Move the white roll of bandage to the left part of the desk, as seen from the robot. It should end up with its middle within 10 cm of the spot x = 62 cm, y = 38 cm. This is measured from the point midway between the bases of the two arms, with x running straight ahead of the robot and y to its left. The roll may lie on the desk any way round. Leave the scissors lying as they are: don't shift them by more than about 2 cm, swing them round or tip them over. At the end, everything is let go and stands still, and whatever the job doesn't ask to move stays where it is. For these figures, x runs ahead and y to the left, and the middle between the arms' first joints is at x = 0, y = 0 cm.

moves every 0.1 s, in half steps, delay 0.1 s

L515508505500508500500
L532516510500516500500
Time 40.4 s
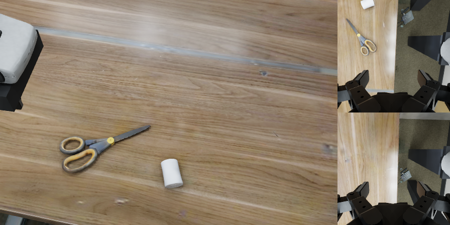C558 R572625294501600498481498402085e547538180 L446624318501600496484496401085e426537204

L556528518500528500500
L576542524500538500500
L574544525498536498500
L578550526498538498500
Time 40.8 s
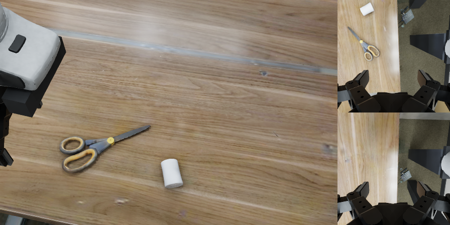C558 R572625294501600498481498402085e547538180 L452627320500600498472498404085e425536208

L580550528498540498500
L572544527498536498500
L576546526498538498500
L579550530497540496500
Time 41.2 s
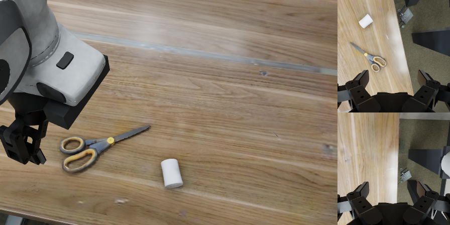C558 R572625294501600498481498402085e547538180 L462633323499600499456498410085e426533216

L572546527497536496500
L574550527495538497500
L579554528496540499500
L572550525496536499500
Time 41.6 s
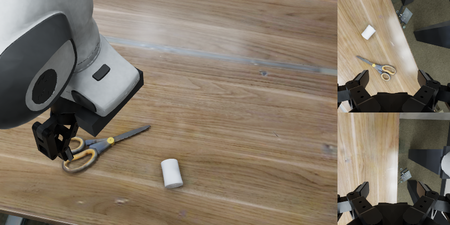C558 R572625294501600498481498402085e547538180 L472639327499600499440499420085e428531226

L574558527498538498500
L577562528498540498500
L566558526498536498500
L566564526496538499500
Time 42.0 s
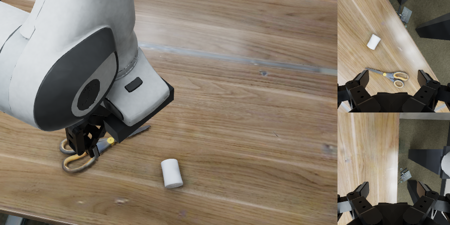C558 R572625294501600498481498402085e547538180 L482646330499600500426499432085e432530236

L568570526498540498500
L560564525498536498500
L559572523498538500500
L559580523498540500500
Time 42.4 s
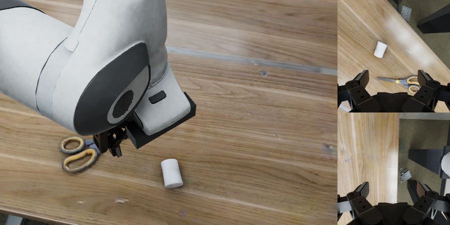C558 R572625294501600498481498402085e547538180 L491654332500600500416500446085e438530246

L551574523498536500500
L544578520498536500500
L534574518498534502500
L528568517500532502500
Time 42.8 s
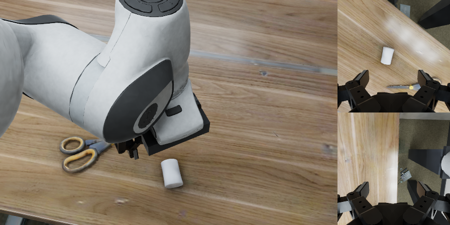C558 R572625294501600498481498402085e547538180 L497663334501600499408500461085e443532255

L525560514500528502500
L520546510500522500500
L516540509500518500500
L510534508500516500500
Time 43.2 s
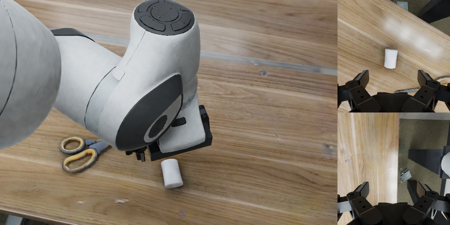C558 R572625294501600498481498402085e547538180 L500671336500600500404500472085e447534262

L507532507500514500500
L507532505500514502500
L505532505500514502500
L507532505500514500500
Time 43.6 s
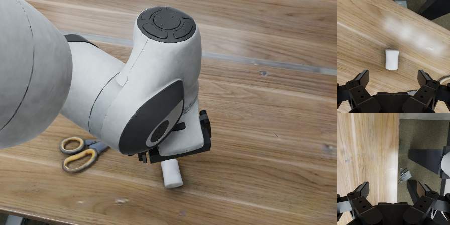C558 R572625294501600498481498402085e547538180 L501674336500600500403500477085e449535265

L507530505500512500500
L507524505500510500500
L505518503500508500500
L505512503500506500500
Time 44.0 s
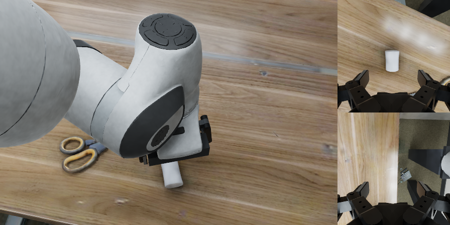C558 R572625294501600498481498402085e547538180 L501677336500600500402500481085e450536267

L503510504
L503508504
L503510504
L503510504
L503510504
L502510502
L502510502
L502510502
L502508502
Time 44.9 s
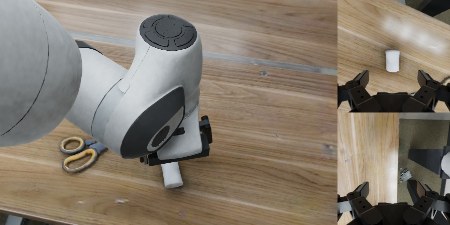C558 R572625294501600498481498402085e547538180 L501677336501600500402500482085e450537267

L503506504
L501506504
L500504502
L500504502
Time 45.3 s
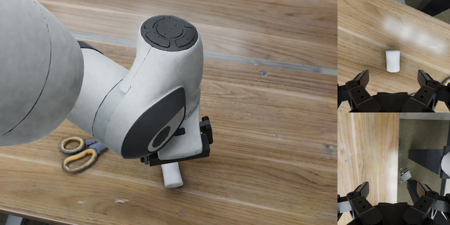C558 R572625294501600498481498402085e547538180 L502678336500600500402500483085e450537267

L500504502
L500504502
L500504502
L500504502
L500504502
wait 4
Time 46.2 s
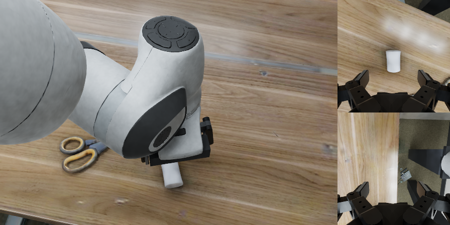C558 R572625294501600498481498402085e547538180 L502678337500600500401500483085e451537268

hold
L500522498
L501544496500498500500
L503544493
L500552492
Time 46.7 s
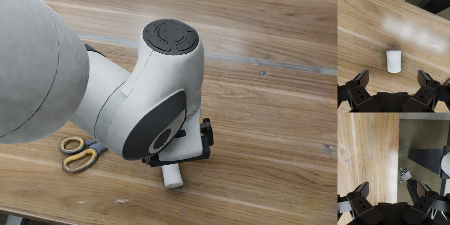C558 R572625294501600498481498402085e547538180 L502681337501600500401501484085e451538270

L501550494
L501546496500494502500
L502540498500492502500
L500534500500492502500
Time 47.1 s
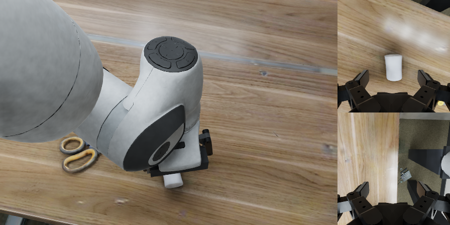C558 R572625294501600498481498402085e547538180 L502688336501600499401500485085e454541274

L500528502500492502500
L501518504502492502500
L501514504502492502500
L501514504502494502500
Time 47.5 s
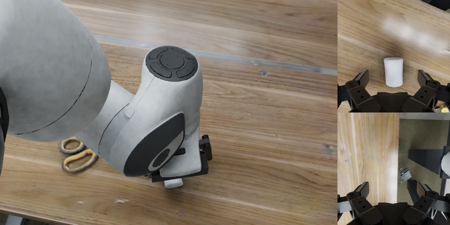C558 R572625294501600498481498402085e547538180 L503692335501600499401500484085e455543277

L498518502500494502500
L498518502500494502500
L498516502500494502500
L498510502502494502500
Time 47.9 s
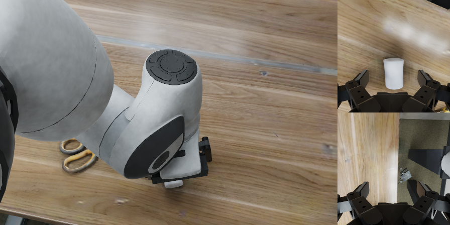C558 R572625294501600498481498402085e547538180 L503694335501600499401501484085e456544278

L498504502502494502500
L498502502502494502500
L498500502502494502500
L498500502502494502500
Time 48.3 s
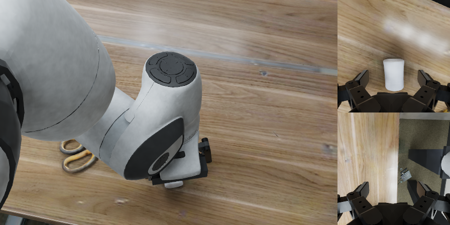C558 R572625294501600498481498402085e547538180 L503695336501600499401501484085e456544279

L498500500500494502460
L498500500500494502460
L498500500500494502460
L498500500500494502460
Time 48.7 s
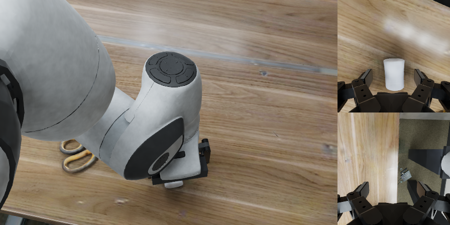C558 R572625294501600498481498402085e547538180 L503695336501600499401501484068e456544279

L498500500500494502460
L498500500500494502460
L498500500500496502460
L500500498500498502463
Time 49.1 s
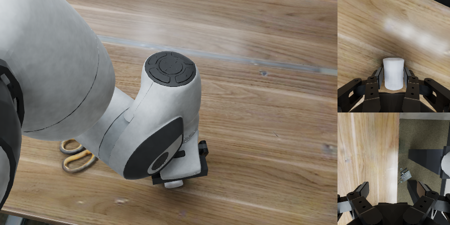C558 R572625294501600498481498402085e547538180 L502695336501600499402501482033e456544279

L502500498500498502471
L502500498500500502472
L502500498500500502472
L502500498500500502472
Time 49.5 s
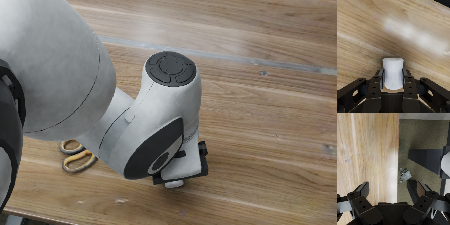C558 R572625294501600498481498402085e547538180 L502695336501600500402501481028e457544279

hold
hold
hold
hold
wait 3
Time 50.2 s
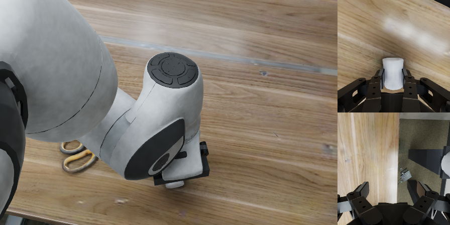C558 R572625294501600498481498402085e547538180 L503695336500600500402500481028e457544279

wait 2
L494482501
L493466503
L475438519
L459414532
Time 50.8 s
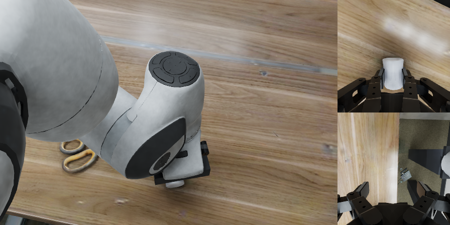C558 R572625294501600498481498402085e547538180 L503694336500600500402499481028e456544278

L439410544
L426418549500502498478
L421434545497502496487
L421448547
